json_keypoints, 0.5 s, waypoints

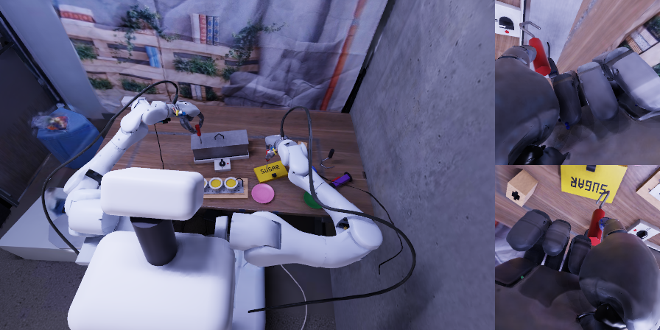R 504 -228 202, 6 8 -100, -100 8 -5, 17, tips -46 -151 237, -44 -175 237, -19 -135 144, 4 -133 147, 21 -137 140. L 575 102 259, 5 7 -100, 97 -24 4, 15, tips -77 155 214, -79 182 216, -35 142 114, -14 141 109, 7 145 107. Camera -238 -211 1100, 60 6 -80, 10 -100 0
{"right": {"points": [497.1, -237.5, 321.2, 522.8, -229.8, 202.8, 486.0, -226.7, 200.8], "thumb": [-46.5, -151.2, 236.9], "index": [-44.3, -175.5, 236.9], "middle": [-18.8, -135.2, 143.6], "ring": [4.3, -133.0, 146.5], "little": [21.1, -137.0, 139.8]}, "left": {"points": [568.4, 93.8, 378.8, 592.0, 97.7, 259.9, 557.8, 106.0, 258.6], "thumb": [-76.8, 154.6, 213.9], "index": [-78.9, 181.6, 216.0], "middle": [-35.1, 141.5, 113.5], "ring": [-13.7, 141.5, 109.5], "little": [7.2, 145.1, 107.0]}}

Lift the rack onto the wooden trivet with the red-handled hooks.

{"right": {"points": [626.4, -396.4, 313.3, 650.0, -390.3, 194.9, 622.0, -385.5, 193.0], "thumb": [-46.4, -151.1, 237.0], "index": [-44.6, -176.2, 237.2]}, "left": {"points": [483.1, 278.0, 352.6, 503.3, 285.4, 233.7, 474.8, 289.7, 232.6], "thumb": [-76.7, 154.4, 214.0], "index": [-78.7, 181.1, 215.8]}}
